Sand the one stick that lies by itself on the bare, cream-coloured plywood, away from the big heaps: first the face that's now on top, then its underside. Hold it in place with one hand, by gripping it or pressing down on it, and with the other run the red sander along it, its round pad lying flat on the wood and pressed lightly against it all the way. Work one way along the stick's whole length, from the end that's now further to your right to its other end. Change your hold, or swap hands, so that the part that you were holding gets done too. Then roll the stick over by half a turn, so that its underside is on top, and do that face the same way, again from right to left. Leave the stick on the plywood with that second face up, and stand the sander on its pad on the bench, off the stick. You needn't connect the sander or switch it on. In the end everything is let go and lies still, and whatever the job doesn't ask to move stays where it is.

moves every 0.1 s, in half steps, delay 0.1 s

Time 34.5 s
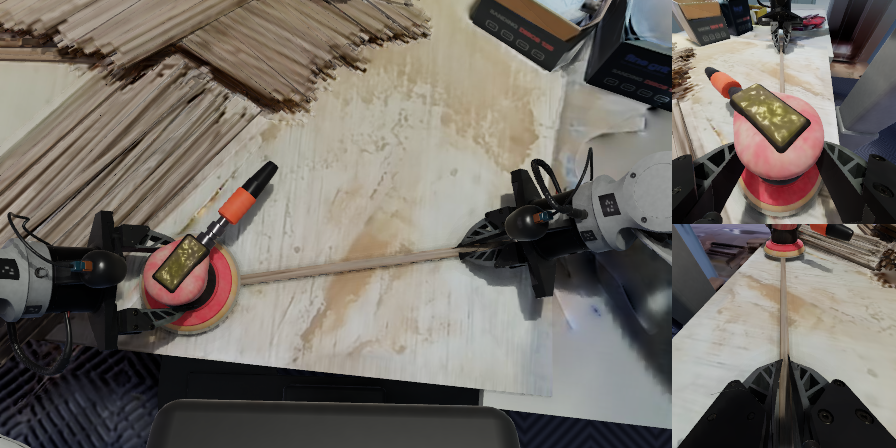C578 R534700287430570491487500599011e611611233 L455690277575565510512501401064e391621198

L480506497
L480506497
L480508497
L480508497
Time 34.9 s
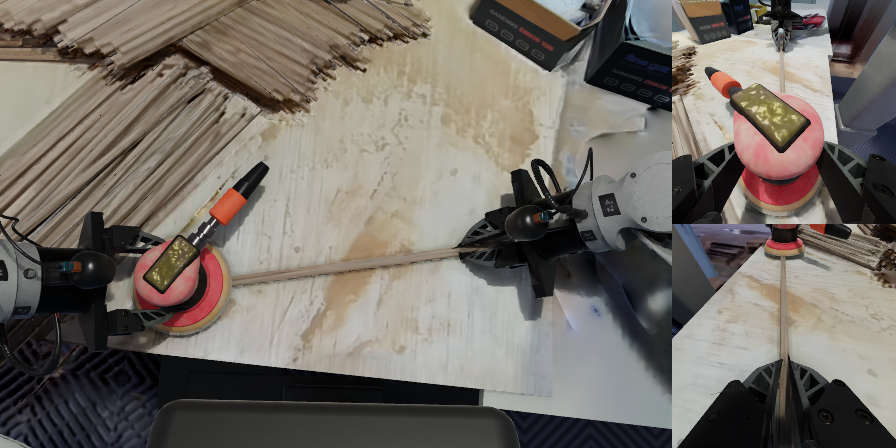C578 R534700287430570491487500599011e611611233 L453690277575566509512501401064e391620197

L480506497
L480506497
L484506497
L488490497
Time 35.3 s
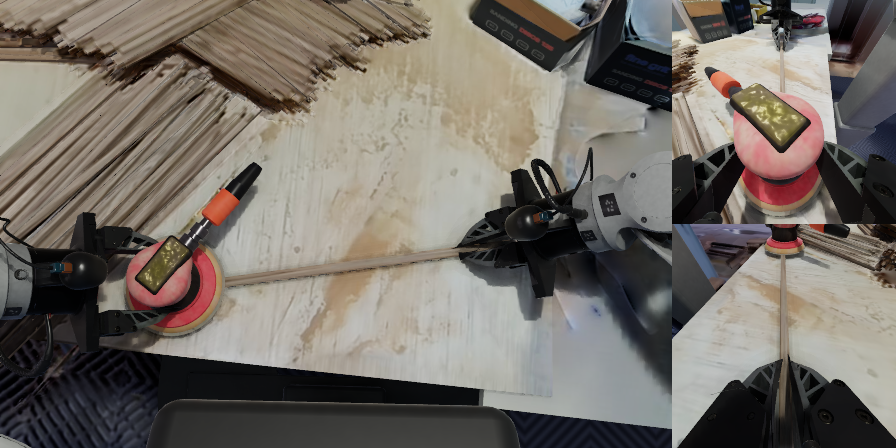C578 R534700287430570491487500599011e611611233 L451690277575566510512501401064e390620197

L488474497
L494476500
L498488502
L496498498
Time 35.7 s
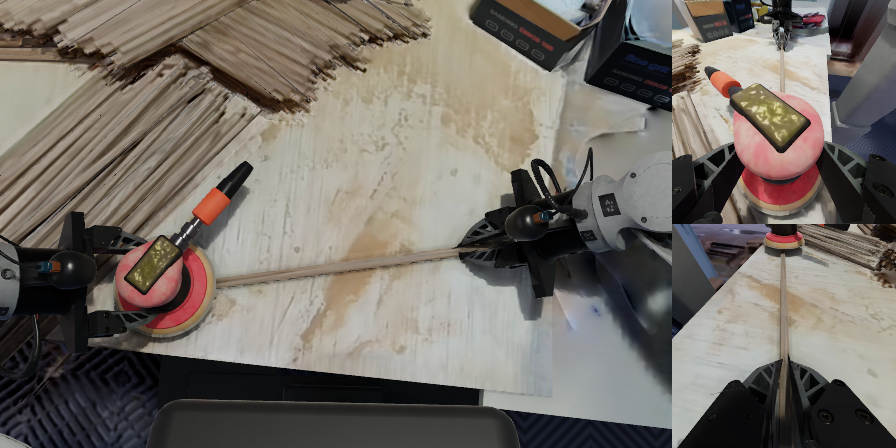C578 R534700287430570491487500599011e611611233 L448687276574567509513500401064e390618196

L492498498
L500500500
L500500500
hold
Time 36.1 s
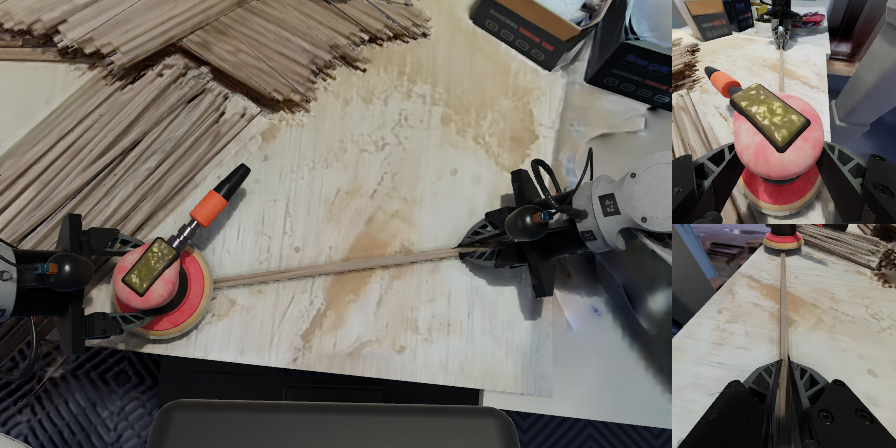C578 R534700287430570491487500599011e611611233 L448688276574567509513500401064e390618196

hold
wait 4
L515498509500498500490
L529498516500494500490
L566494533502490500490
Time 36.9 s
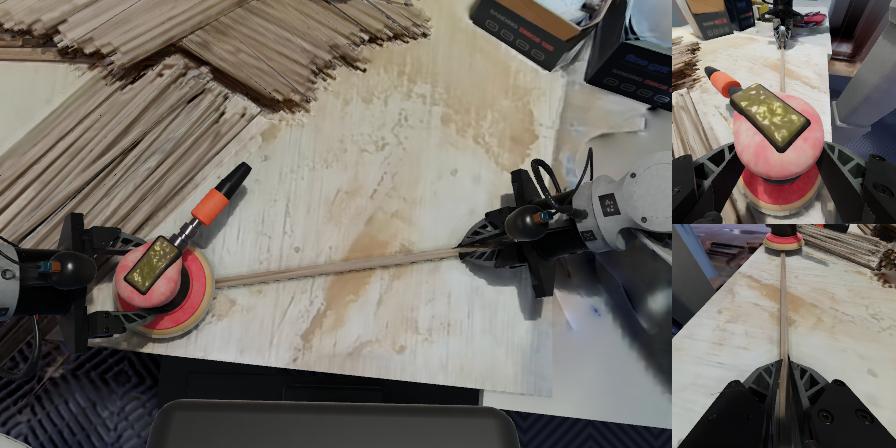C578 R534700287430570491487500599011e611611233 L449688277573567510514499401064e390619196

L593494547502486500490
L615488556502486498490
L619488562504484498490
L624484566506484496490
